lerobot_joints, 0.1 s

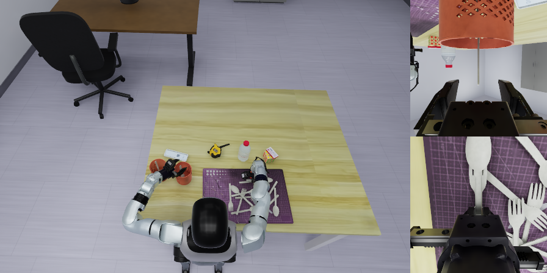R joints -71 -29 97 77 18 -13 70, 359 -210 16, 1 -1 -100, -99 -17 -1, 9. L joints -23 69 -24 -7 -64 19 -26, 347 171 160, 71 -63 -32, 66 75 -1, 55. Camera -184 20 1184, 57 4 -82, 9 -100 1
{"right_j1.pos": -71.0, "right_j2.pos": -29.0, "right_j3.pos": 96.6, "right_j4.pos": 76.8, "right_j5.pos": 18.1, "right_j6.pos": -12.7, "right_j7.pos": 69.9, "right_grip.pos": 11, "left_j1.pos": -22.9, "left_j2.pos": 69.1, "left_j3.pos": -23.6, "left_j4.pos": -7.3, "left_j5.pos": -64.0, "left_j6.pos": 19.0, "left_j7.pos": -25.8, "left_grip.pos": 69}

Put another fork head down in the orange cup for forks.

{"right_j1.pos": -71.0, "right_j2.pos": -29.2, "right_j3.pos": 96.6, "right_j4.pos": 76.4, "right_j5.pos": 18.1, "right_j6.pos": -12.4, "right_j7.pos": 69.7, "right_grip.pos": 0, "left_j1.pos": -22.9, "left_j2.pos": 69.1, "left_j3.pos": -23.6, "left_j4.pos": -7.3, "left_j5.pos": -64.0, "left_j6.pos": 19.0, "left_j7.pos": -25.8, "left_grip.pos": 70}
